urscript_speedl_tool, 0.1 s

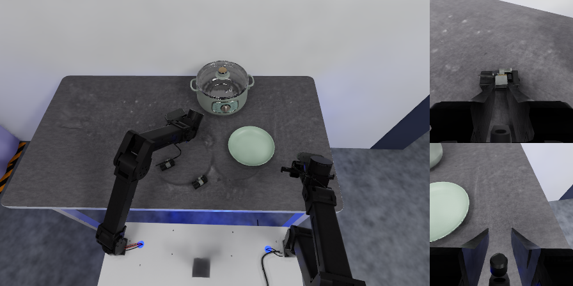R 319 801 389, 15 65 75, 98 0 -20, 31. L -183 895 657, -42 56 72, 86 0 51, 16. Camera 926, 0 86 52, 100 1 0

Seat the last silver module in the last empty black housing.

speedl(in_tool([0.000, 0.000, 0.000, 0.00, 0.00, 0.00]), a=5) # right
rq_move(163) # right
speedl(in_tool([0.004, -0.001, -0.001, 0.00, 0.00, 0.00]), a=5) # left
rq_move(251) # left
